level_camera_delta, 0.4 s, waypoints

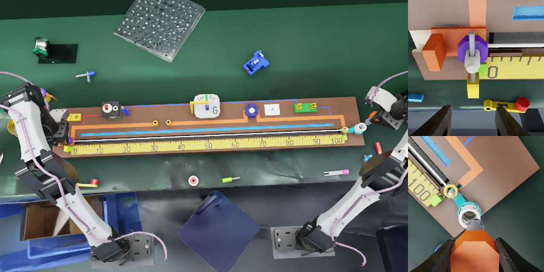R 573 926 328, -17 97 14, 61 -1 79, 32. L -496 982 252, 2 96 -28, 100 -1 3, 33. Camera 1084, 0 96 27, 100 0 0

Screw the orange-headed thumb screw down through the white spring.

R496507492502491505468 L500500500500500500499
